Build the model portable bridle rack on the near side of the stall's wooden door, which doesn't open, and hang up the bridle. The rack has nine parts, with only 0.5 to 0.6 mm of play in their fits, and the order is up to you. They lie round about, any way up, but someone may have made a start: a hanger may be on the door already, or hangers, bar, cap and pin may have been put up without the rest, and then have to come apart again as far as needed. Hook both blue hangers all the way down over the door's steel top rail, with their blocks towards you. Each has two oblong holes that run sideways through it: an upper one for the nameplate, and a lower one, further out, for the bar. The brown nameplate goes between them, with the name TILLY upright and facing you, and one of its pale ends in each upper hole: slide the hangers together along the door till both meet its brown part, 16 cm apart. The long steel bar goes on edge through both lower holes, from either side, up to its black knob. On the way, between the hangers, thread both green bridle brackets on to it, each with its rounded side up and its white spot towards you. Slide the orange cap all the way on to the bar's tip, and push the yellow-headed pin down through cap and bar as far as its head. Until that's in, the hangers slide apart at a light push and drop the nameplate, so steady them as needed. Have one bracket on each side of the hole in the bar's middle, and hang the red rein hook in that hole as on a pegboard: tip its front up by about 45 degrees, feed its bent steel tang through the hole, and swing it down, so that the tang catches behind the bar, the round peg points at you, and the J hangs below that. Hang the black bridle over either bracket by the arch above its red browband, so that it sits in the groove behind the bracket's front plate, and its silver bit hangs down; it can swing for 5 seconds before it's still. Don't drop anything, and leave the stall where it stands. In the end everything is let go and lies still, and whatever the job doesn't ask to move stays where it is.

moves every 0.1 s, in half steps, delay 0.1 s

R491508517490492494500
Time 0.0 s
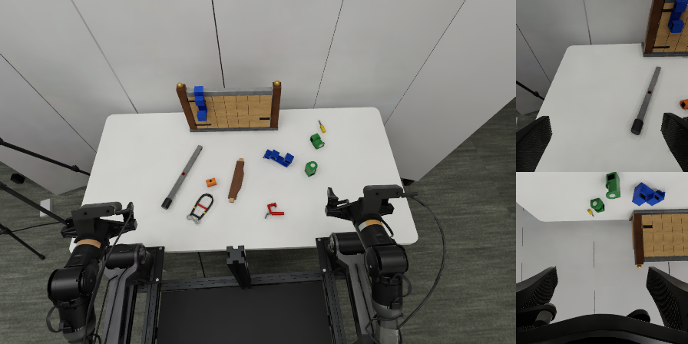C562 R563666327496548587400499496100 L403667315484548587599502517100

R482516533478484489500
R468532557461470480486
R458538576454460475486
R450544587452454472481
R447548594454450471487
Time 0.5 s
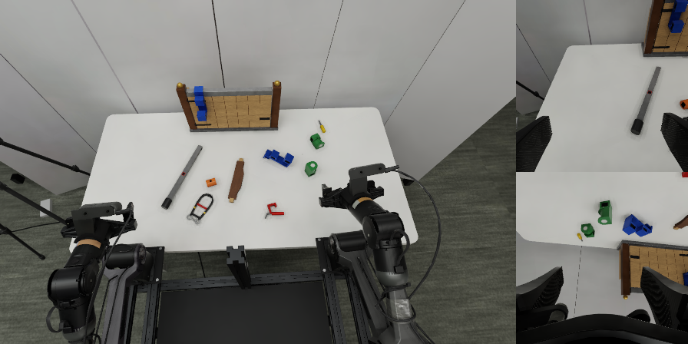C562 R558673337490570571403508478083 L403667315484548587599502517100

R445554597457450472480
R441558599458448471485
R439568603461446471488
R440576607464446472494
R440584609467444473500
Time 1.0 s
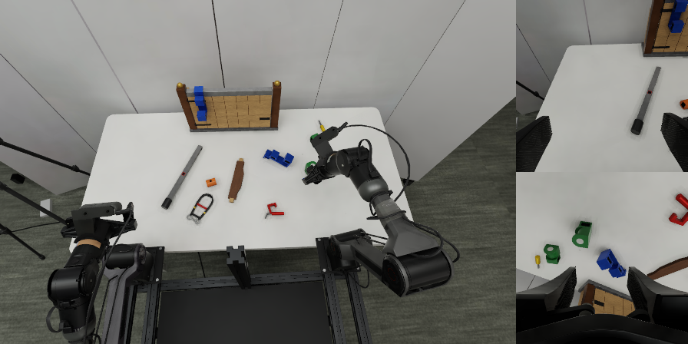C562 R545688357488592536420512441056 L403667315484548587599502517100

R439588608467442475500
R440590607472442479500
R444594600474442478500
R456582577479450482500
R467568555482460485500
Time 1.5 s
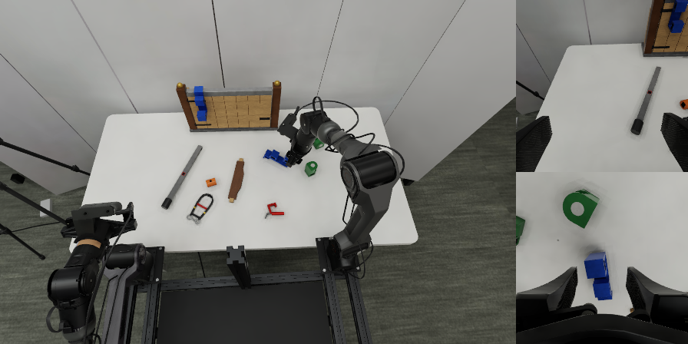C562 R530708381494599511450507413054 L403667315484548587599502517100

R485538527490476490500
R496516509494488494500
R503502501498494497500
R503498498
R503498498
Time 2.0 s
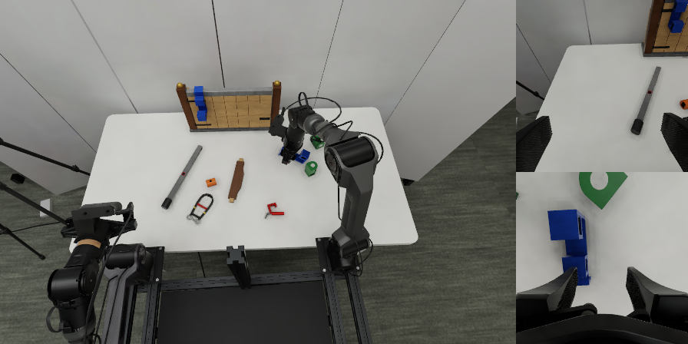C562 R527715386497600506462504408054 L403667315484548587599502517100

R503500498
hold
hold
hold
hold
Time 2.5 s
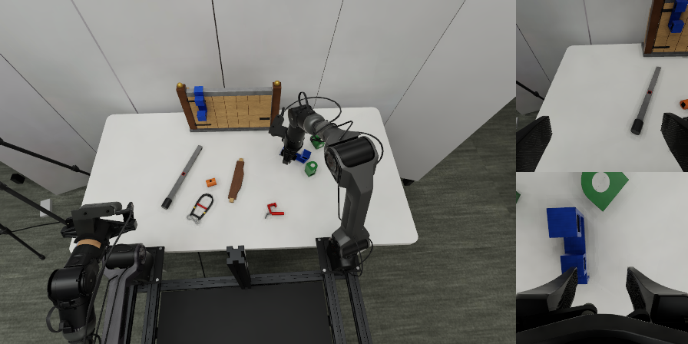C562 R527715386498600505463504407054 L403667315484548587599502517100

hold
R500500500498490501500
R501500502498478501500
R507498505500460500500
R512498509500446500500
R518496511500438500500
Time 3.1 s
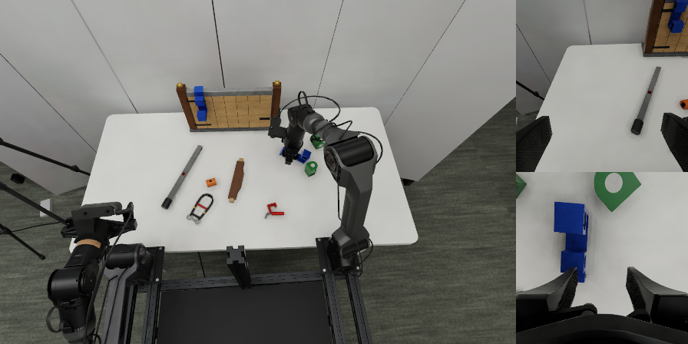C562 R527715386498600504479504402054 L403667315484548587599502517100

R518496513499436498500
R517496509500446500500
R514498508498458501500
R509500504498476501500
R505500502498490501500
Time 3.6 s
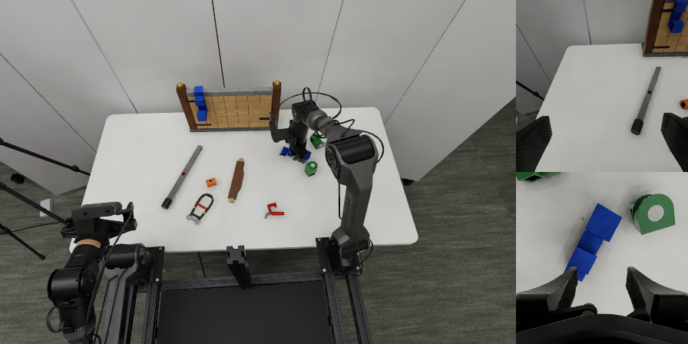C562 R529715387498600503519504402054 L403667315484548587599502517100

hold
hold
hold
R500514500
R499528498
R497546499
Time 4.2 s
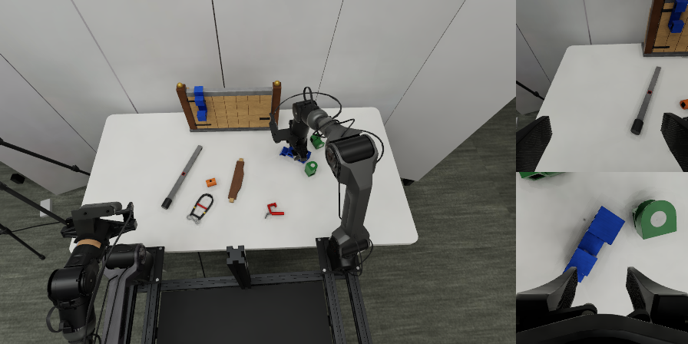C562 R530715387498600502522503402054 L403667315484548587599502517100

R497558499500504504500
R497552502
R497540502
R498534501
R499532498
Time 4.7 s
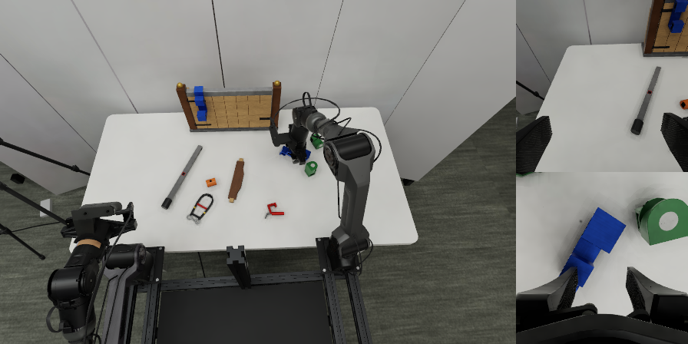C562 R530721387496600502521503402054 L403667315484548587599502517100

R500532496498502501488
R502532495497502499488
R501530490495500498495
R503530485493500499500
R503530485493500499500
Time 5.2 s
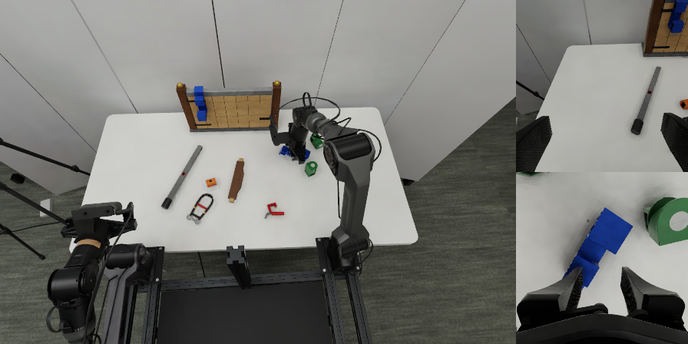C562 R529721389495600505521506402042 L403667315484548587599502517100

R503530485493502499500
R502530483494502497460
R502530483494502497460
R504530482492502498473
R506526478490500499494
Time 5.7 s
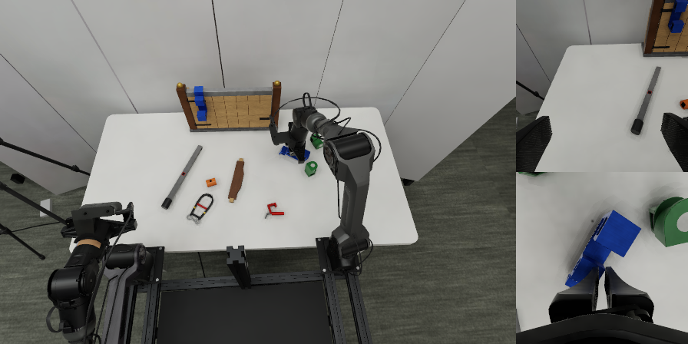C562 R529721390495600507520508402003 L403667315484548587599502517100

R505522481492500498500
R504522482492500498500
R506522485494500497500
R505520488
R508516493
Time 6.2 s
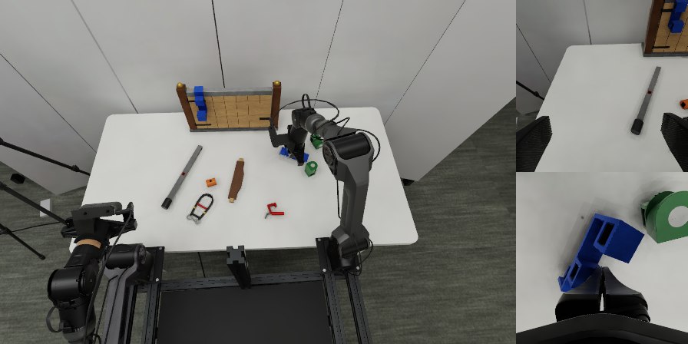C562 R528723387495600503521504402000 L403667315484548587599502517100

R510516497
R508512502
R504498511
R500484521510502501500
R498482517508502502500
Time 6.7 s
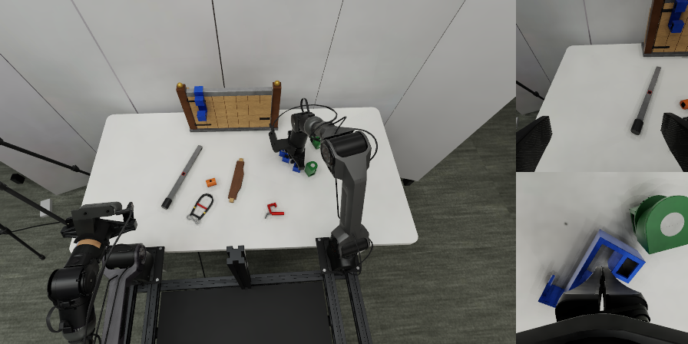C562 R530727385497600499521499402000 L403667315484548587599502517100

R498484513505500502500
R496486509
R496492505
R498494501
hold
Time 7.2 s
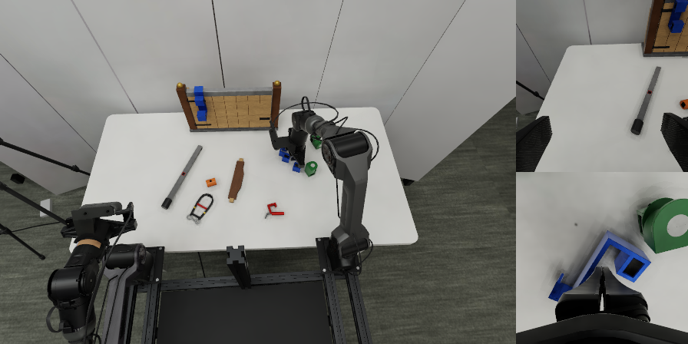C562 R530726387496600502520502402000 L403667315484548587599502517100

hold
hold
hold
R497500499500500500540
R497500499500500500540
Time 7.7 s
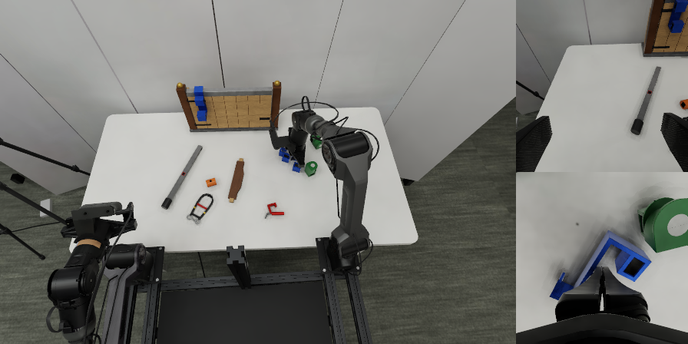C562 R530725387496600502520503402006 L403667315484548587599502517100

R500500500500500500540
R500502500500500500540
R500502500500500500540
R500502500500500500540
R502490499500502500540
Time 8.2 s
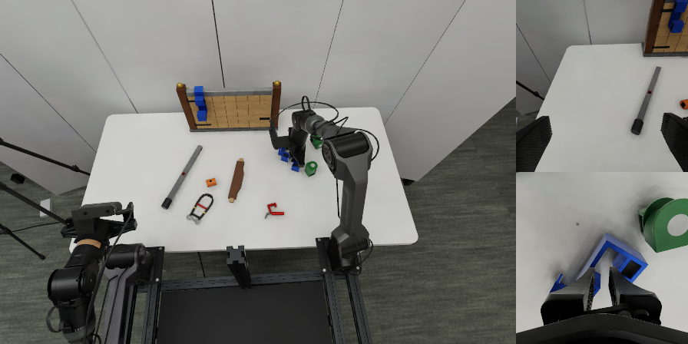C562 R530725387496600502520503402016 L403667315484548587599502517100

R503478501500502500540
R504460503501502502540
R503444501501502502540
R507442496498502501534
R509448492495500498514
R509458491495500498505
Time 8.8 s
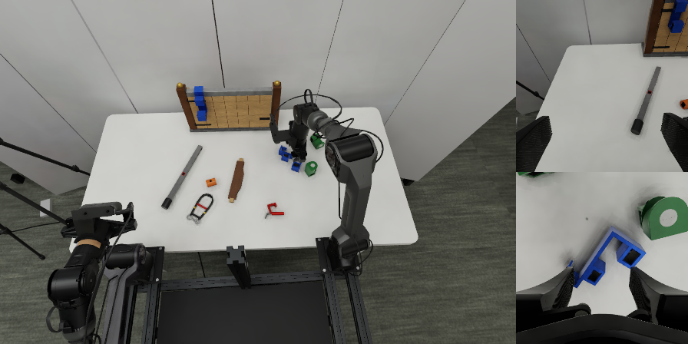C562 R529716388495600504520505402063 L403667315484548587599502517100

R507464492
R507480492
R508492493
R506500494
R506502494
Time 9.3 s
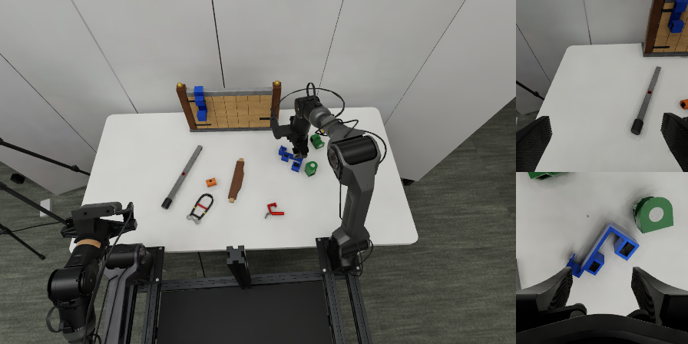C562 R529710388495600504520504402066 L403667315484548587599502517100

R506500494
R506500494
R504502495
R503502498
hold
hold
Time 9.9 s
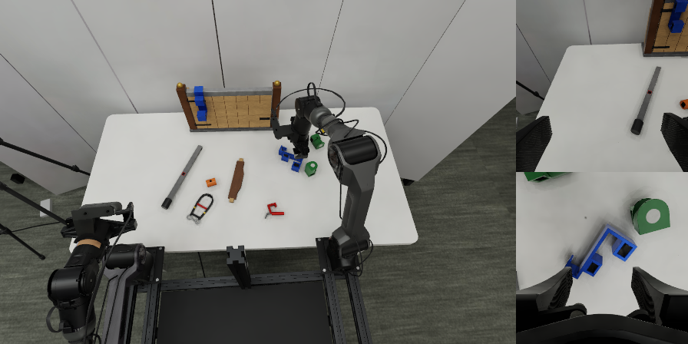C562 R530711387495600502520503402066 L403667315484548587599502517100

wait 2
R496508497500500500488
R494516497500500500488
R494522497500498500494
R492528498
R494524501
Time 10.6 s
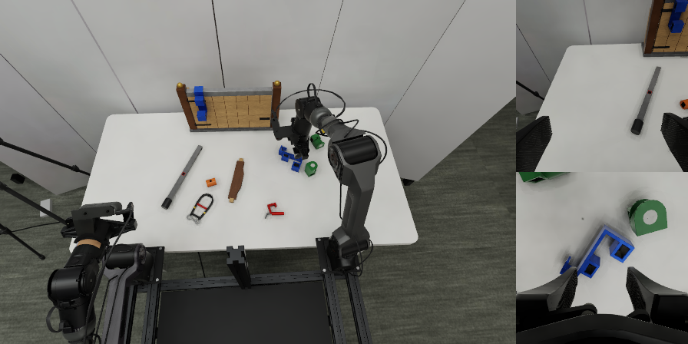C562 R530711387496600502520502402055 L403667315484548587599502517100

R494518501
R494514501
R494512501
R494512501
R494512501
R496510500
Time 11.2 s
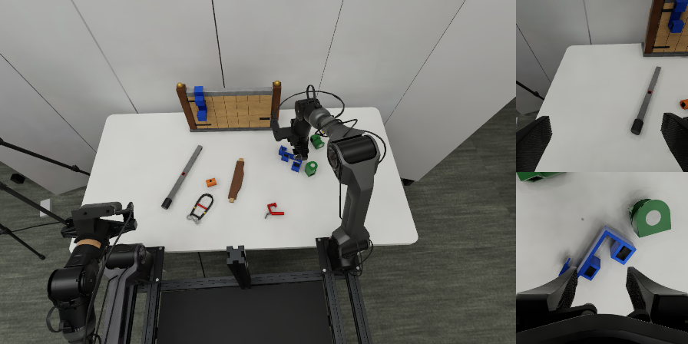C562 R530713387496600502520503402055 L403667315484548587599502517100

R497506499
hold
hold
hold
R500512500
R500526500
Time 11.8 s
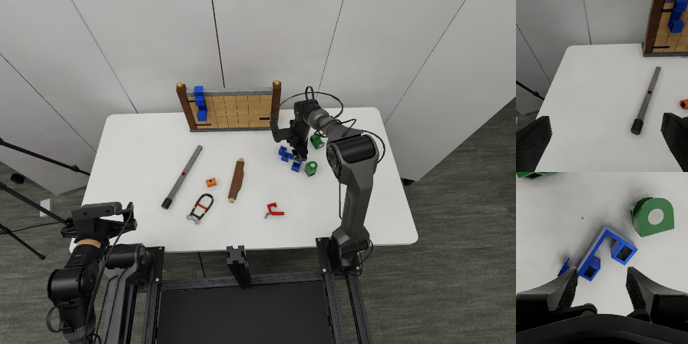C562 R530714387496600502520503402054 L403667315484548587599502517100

R498542501501500497500
R497554502
R497546502
R499536503
R502518503
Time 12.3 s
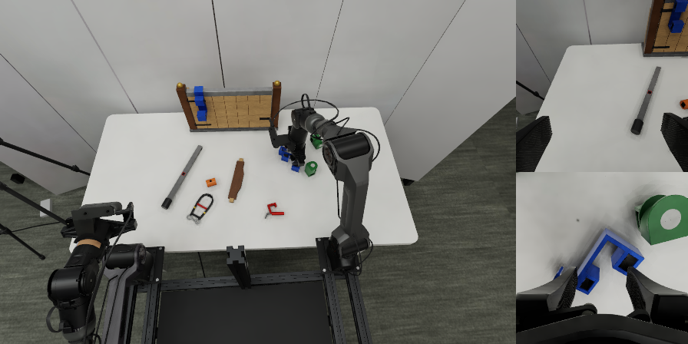C562 R529723386496600502521502402054 L403667315484548587599502517100

R502506503
R501500502502500499488
R501500502502500499488
R501500502502500499494
hold
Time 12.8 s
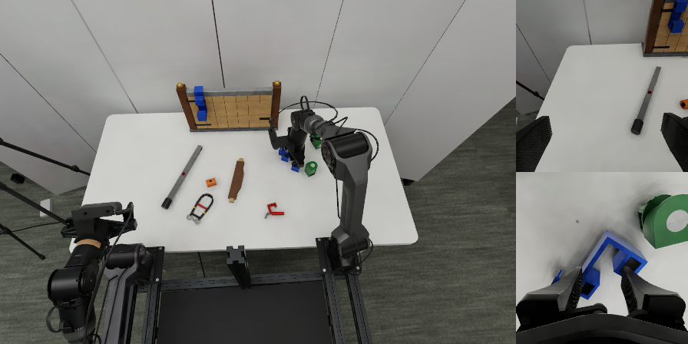C562 R529725387497600502521503402043 L403667315484548587599502517100

hold
hold
R501500502501500502460
R501500502500500500460
R500500500500498500473
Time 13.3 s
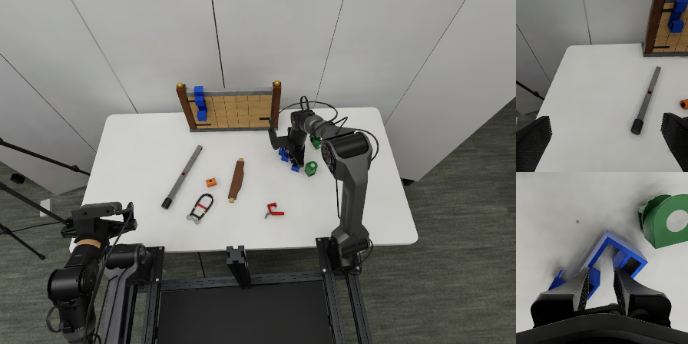C562 R529725387497600503521503402017 L403667315484548587599502517100

R499500498500500500494
hold
hold
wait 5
R502498499500500500540
R502498499500500500540
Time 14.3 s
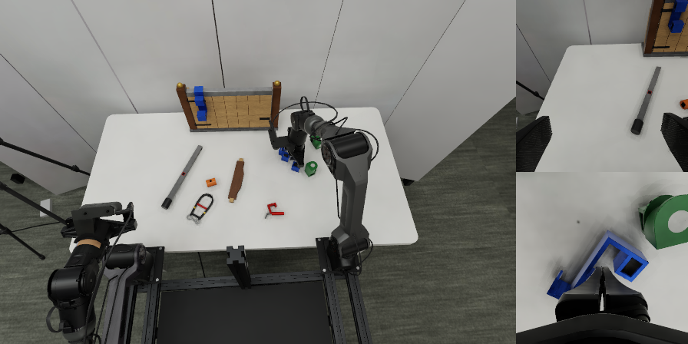C562 R529725387497600503521504402006 L403667315484548587599502517100

R500498500500500500540
R502502499498500501534
R502502499498500501520
R502502499500500500507
hold
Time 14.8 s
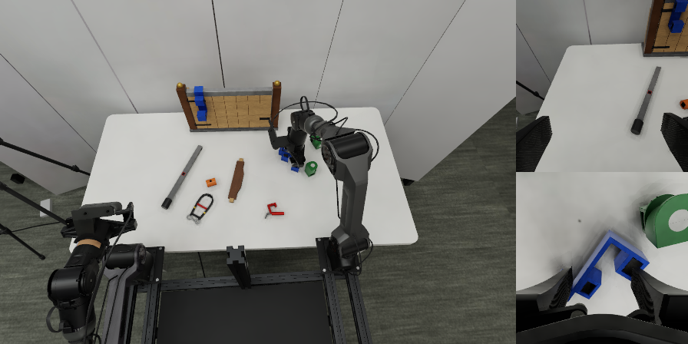C562 R529725387496600504521504402065 L403667315484548587599502517100

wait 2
R502490499
R500478500
R503462501
R502444503
R501432506
R501430506
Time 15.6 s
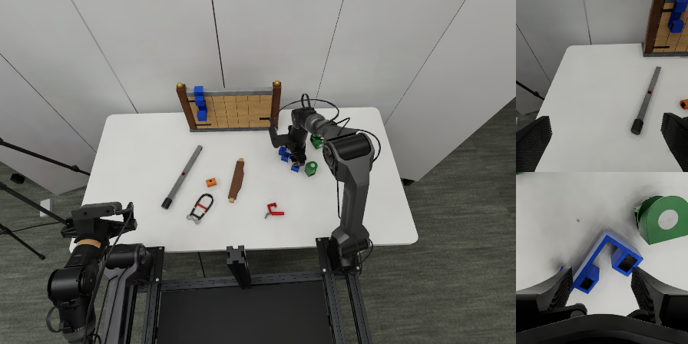C562 R529720386497600502521503402066 L403667315484548587599502517100

R502438503
R502448503
R502464503
R500476504
R500482504
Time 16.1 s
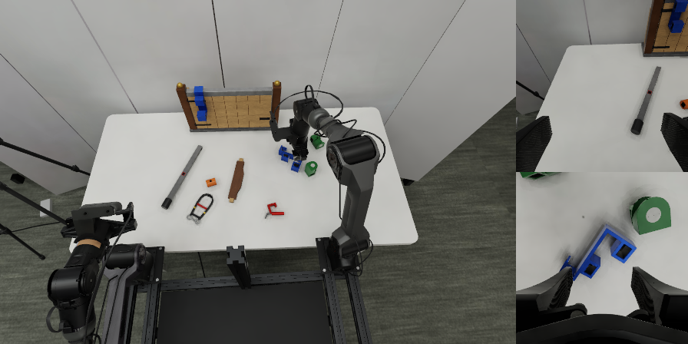C562 R529712387496600502521503402066 L403667315484548587599502517100

R500484504
R498484505
R498484505
R500488504
R499492503
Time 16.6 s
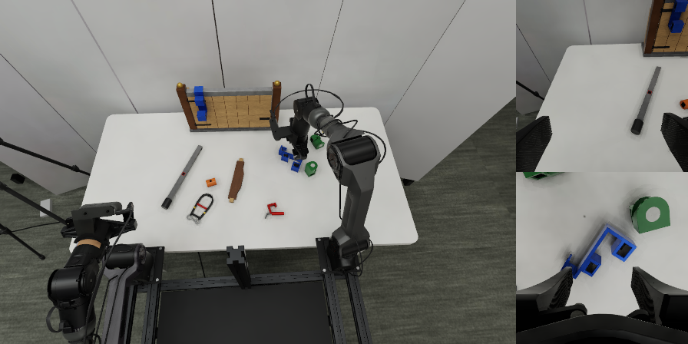C562 R529711387496600503521504402066 L403667315484548587599502517100

hold
hold
hold
hold
R500510500500502500489
R499518498500500500489
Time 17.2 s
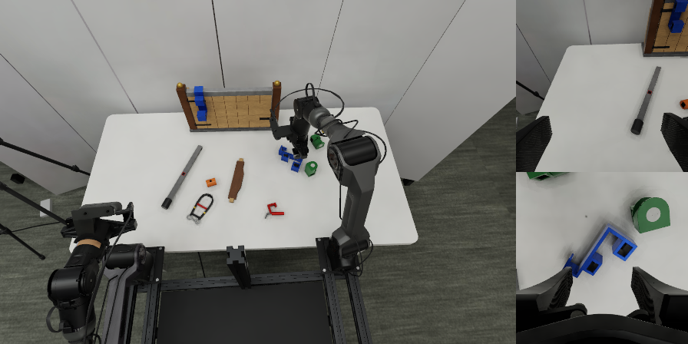C562 R530710387496600504521504402063 L403667315484548587599502517100

R499524498500500500494
R499530498
R498526501
R498522501
R499518498
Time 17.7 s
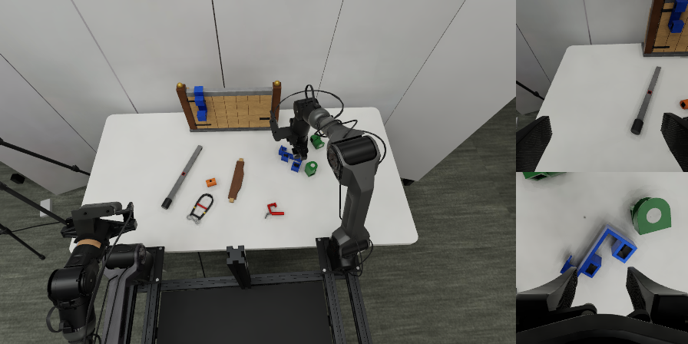C562 R530712387496600503521504402055 L403667315484548587599502517100

R499516498
R499512498
R498508501
hold
hold
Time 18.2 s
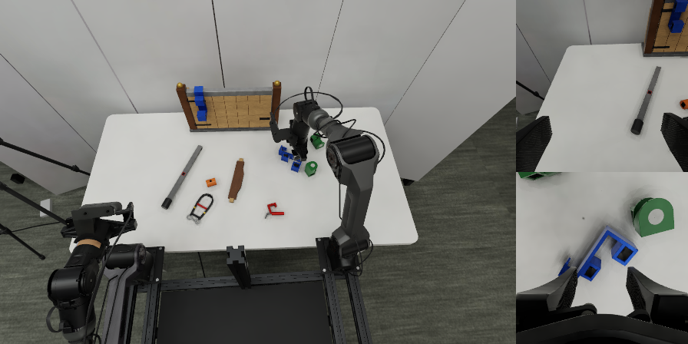C562 R530714387497600503521504402055 L403667315484548587599502517100

hold
hold
R500512500
R500526500
R498544501
R497554499
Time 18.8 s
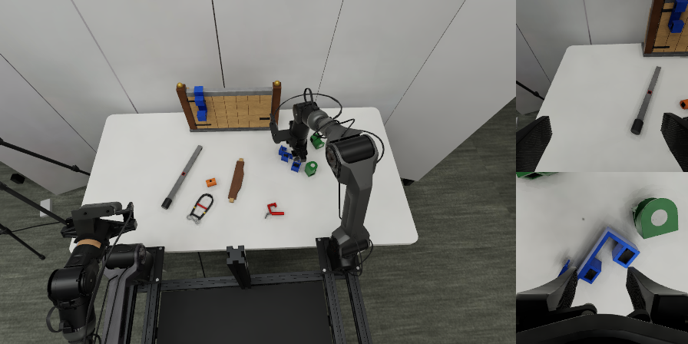C562 R530717387497600503521504402055 L403667315484548587599502517100

R496546500
R496536500
R496518500
R496508500
R497502499498500501488
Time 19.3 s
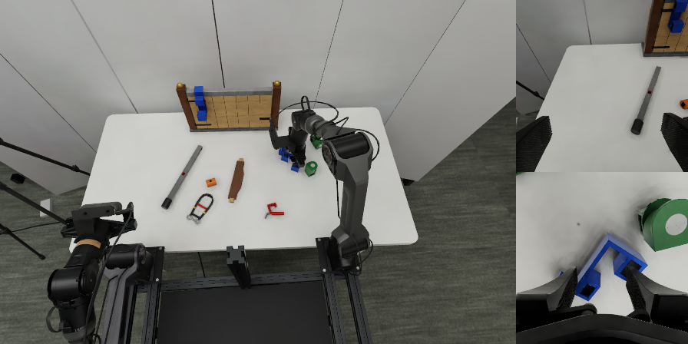C562 R530725387497600503520504402055 L403667315484548587599502517100

R497500499498500501488
R497500499498500501494
hold
hold
hold
R498500501500500500460
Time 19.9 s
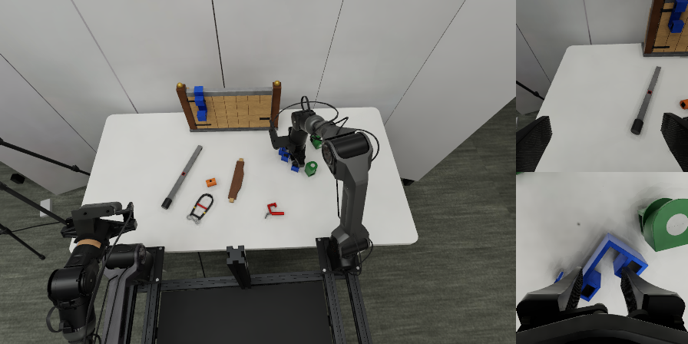C562 R530725387497600503520504402043 L403667315484548587599502517100

R498500501500500500460
R500500500500500500474
R499498498500500500494
hold
hold
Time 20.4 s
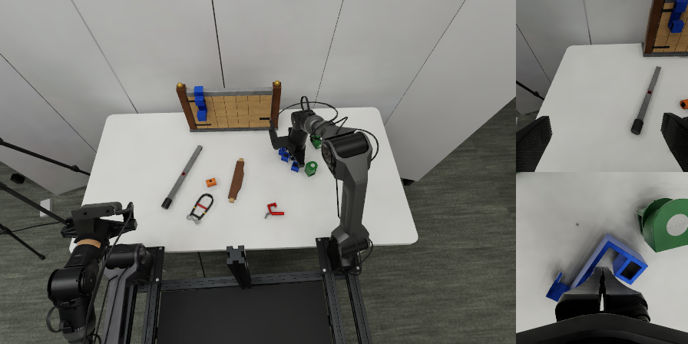C562 R530725387497600502521503402000 L403667315484548587599502517100

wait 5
R501498502501500502540
R500498500501500502540
R500500500500500500540
R501502497500500500534
R502502499500500500520
R502502499500500500507
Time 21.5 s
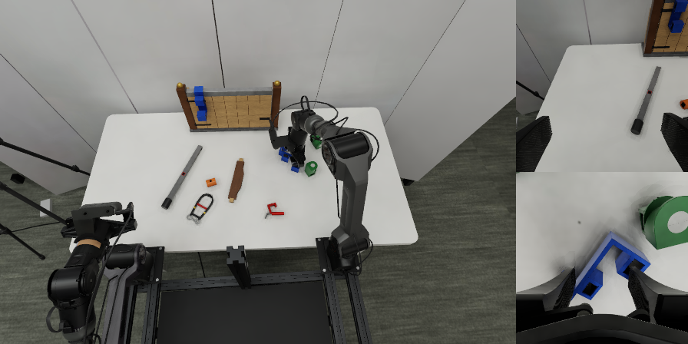C562 R529725387497600503520504402062 L403667315484548587599502517100

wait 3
R502490499
R502480499499500498500
R502464499
R503450501
R505442502
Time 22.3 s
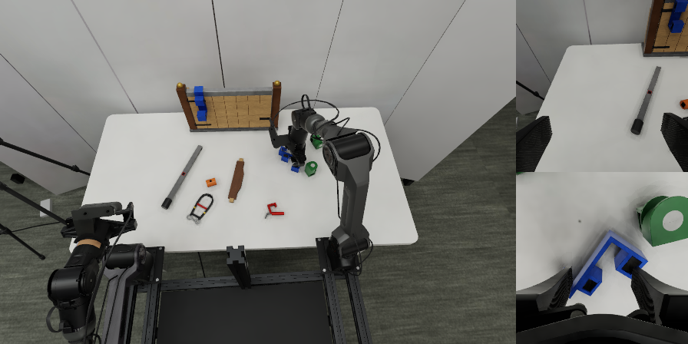C562 R529722387496600503521504402066 L403667315484548587599502517100

R505438502
R504448500
R506458499
R504474500
R504484500
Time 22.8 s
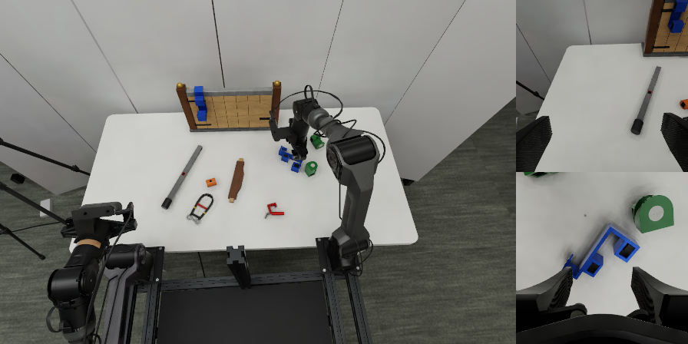C562 R529712387496600503521504402066 L403667315484548587599502517100

R505492502
R505492502
R505494502
R505494502
R504494503
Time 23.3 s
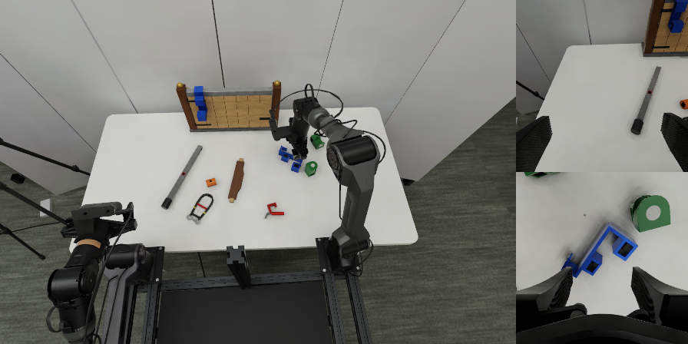C562 R529711387496600503521504402066 L403667315484548587599502517100

R504496503
R503498501
hold
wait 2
R493504499505512509500
R487510501509522516500
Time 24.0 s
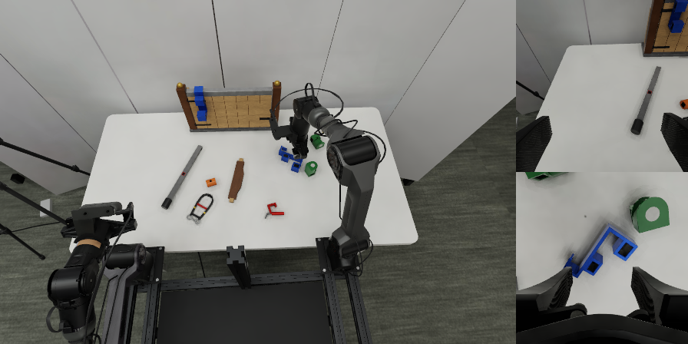C562 R530710387497600503520503402066 L403667315484548587599502517100

R475518500517540527500
R463522504525554536500
R458522507528562542492
R459518509529566543492
R462516510528570542490
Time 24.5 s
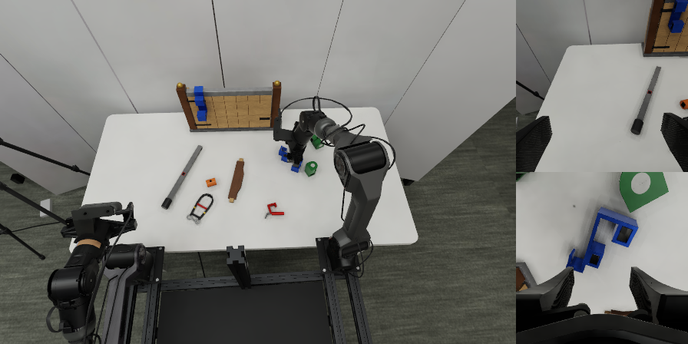C562 R526713386482597518489516402060 L403667315484548587599502517100

R465514508529572539494
R467510507528574537493
R472508507527574535495
R478508506527574533492
R483508503528576530494
